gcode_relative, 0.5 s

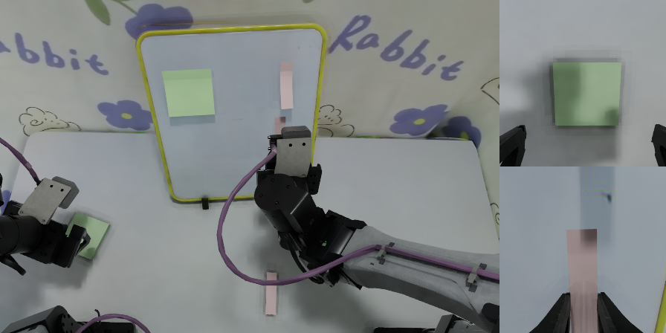R 330 -45 157, 94 9 -32, 9 -100 -1, 18. L 184 352 85, 24 -9 -97, -32 -95 0, 89. Camera 53 7 728, 38 1 -92, 2 -100 0

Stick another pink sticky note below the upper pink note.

T1 G91 G1 X-1.1 Y-0.3 Z-2.9 A-0.2 B0.1 C0.0 S0.0
T2 G91 G1 X0.0 Y0.0 Z0.0 A0.0 B0.0 C0.0 S89.6
